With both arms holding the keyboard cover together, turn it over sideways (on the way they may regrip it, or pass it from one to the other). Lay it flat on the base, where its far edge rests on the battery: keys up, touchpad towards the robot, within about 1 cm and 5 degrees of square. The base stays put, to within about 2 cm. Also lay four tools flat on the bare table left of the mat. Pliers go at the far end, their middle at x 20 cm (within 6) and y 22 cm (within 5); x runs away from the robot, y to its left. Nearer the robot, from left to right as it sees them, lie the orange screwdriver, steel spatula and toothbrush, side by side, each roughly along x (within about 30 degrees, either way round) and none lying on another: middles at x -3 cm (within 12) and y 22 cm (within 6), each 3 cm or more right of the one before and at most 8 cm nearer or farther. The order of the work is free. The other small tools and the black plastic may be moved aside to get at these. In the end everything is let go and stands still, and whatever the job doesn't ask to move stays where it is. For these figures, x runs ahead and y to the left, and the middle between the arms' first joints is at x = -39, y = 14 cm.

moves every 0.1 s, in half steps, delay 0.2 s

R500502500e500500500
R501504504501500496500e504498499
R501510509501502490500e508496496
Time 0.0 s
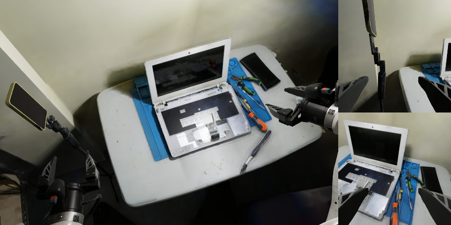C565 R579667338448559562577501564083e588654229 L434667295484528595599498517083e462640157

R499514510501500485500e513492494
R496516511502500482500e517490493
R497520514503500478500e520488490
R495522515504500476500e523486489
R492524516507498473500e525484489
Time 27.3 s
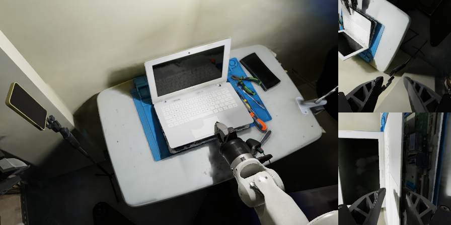C565 R539700330469541586514591461032e588647207 L424630276522589540439545434034e399601176

R499506502483500494517
R501504498487500494511
R506510489491500495505
R506510483494498498500
R509510473
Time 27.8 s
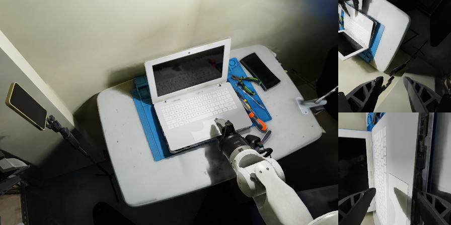C565 R539702330472556578518583448060e589648209 L424630276522589540439545434034e399601176

R512506470
R510510472487500494500
R508514475476500490500
R501512498474500489500
R497516514474500489500
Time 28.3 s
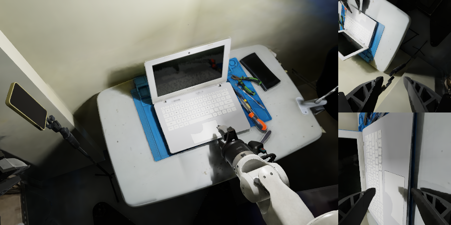C565 R541704324474563573521578441060e590646208 L424630276522589540439545434034e399601176

R493510515485498495500
R492506516487498495500
R492510518483498494500
R490502524487500494500
R504470489493500496490
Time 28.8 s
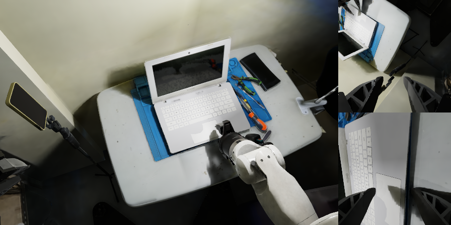C565 R540707326478577560526564428060e590650216 L424630276522589540439545434034e399601176

R512436458498498499490
R525416469483500494484
R530408491468500487489
R518430517486500491495
R504474514
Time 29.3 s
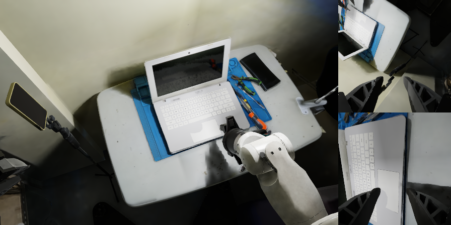C565 R543695321482586548529551419043e592651221 L424630276522589540439545434034e399601176

hold
R501504496e510494501
R501504496e510494501
R501504496
R501504496
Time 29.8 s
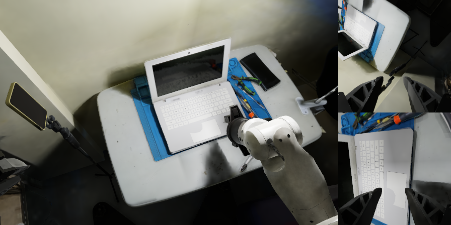C565 R544688324484587546530549418040e593652229 L424630276522589540439545434034e399601176

hold
hold
R504510495496494499500e511494504
R513530486488480492500e530482517
R536552476479466482500e554468535
R563564469470458475500e569450551
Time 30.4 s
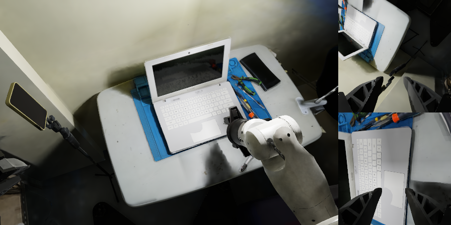C565 R545691322483589542534545418040e596650231 L424630276522589540439545434034e399601176

R592560466465456471500e575436559
R611546470465458471500e570426560
R616526480469466475500e560426554
R603510489475478481500e543438542
R566500497485488489500e526460524
